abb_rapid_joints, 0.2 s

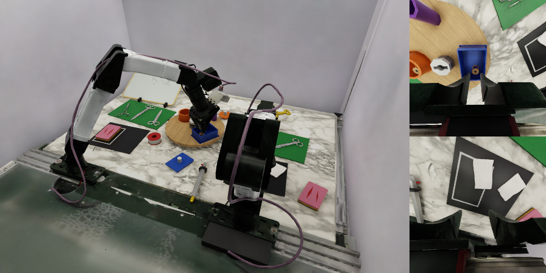R joints 3 56 30 -40 -8 -19, 185 -282 61, 39 16 -91, 40 -92 1, 72. L joints -48 124 104 -47 -5 -11, 332 -43 78, 31 -23 -92, -58 -81 0, 29. Camera -473 -370 673, 75 29 -59, 37 -93 0
T_ROB_R: MoveAbsJ [3.0,55.6,30.0,-40.3,-8.3,-19.2], vmax, fine, tool0;
T_ROB_R: g_MoveTo 72.1;
T_ROB_L: MoveAbsJ [-47.7,124.2,103.8,-46.8,-4.6,-10.8], vmax, fine, tool0;
T_ROB_L: g_MoveTo 28.9;

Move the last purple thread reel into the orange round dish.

T_ROB_R: g_MoveTo 72.9;
T_ROB_L: MoveAbsJ [-47.1,128.0,104.1,-46.1,-4.5,-10.8], vmax, fine, tool0;
T_ROB_L: g_MoveTo 28.6;
